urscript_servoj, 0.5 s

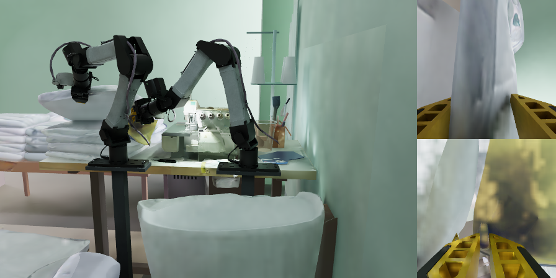R joints 70 104 52 33 17 98, 216 232 175, 58 75 -31, -23 -21 -95, 8. L joints 57 60 51 -28 27 -60, 233 451 265, 76 36 -54, 56 5 83, 56. Camera -1134 -213 376, 97 11 -21, 11 -99 0
servoj([1.2244, 1.8100, 0.9077, 0.5757, 0.3045, 1.7129]) # right
rq_move(232) # right
servoj([0.9953, 1.0411, 0.8878, -0.4932, 0.4688, -1.0488]) # left
rq_move(103) # left

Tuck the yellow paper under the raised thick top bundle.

servoj([1.1882, 1.9740, 1.0193, 0.6772, 0.2979, 1.6443]) # right
rq_move(247) # right
servoj([1.0027, 1.0359, 0.8801, -0.4854, 0.4797, -1.0547]) # left
rq_move(115) # left
